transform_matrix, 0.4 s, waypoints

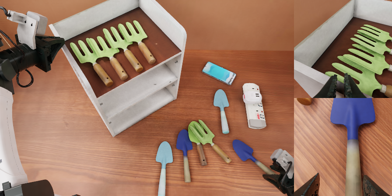R 169 -394 36, 34 46 -82, 72 -69 -10, 47. L 420 284 414, 80 -46 -39, -51 -86 -1, 7. Camera 4 7 861, 48 5 -87, 4 -100 -3
right matrix: 0.610 0.716 0.339 0.169 0.554 -0.691 0.464 -0.394 0.567 -0.095 -0.818 0.036; gripper: 0.047
left matrix: 0.330 -0.505 0.797 0.420 -0.201 -0.863 -0.463 0.284 0.922 -0.007 -0.387 0.414; gripper: 0.007

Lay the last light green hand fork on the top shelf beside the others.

right matrix: 0.598 0.689 0.410 0.185 0.546 -0.725 0.421 -0.378 0.587 -0.028 -0.809 0.117; gripper: 0.048
left matrix: 0.351 -0.505 0.789 0.422 -0.194 -0.863 -0.466 0.285 0.916 0.010 -0.401 0.408; gripper: 0.006
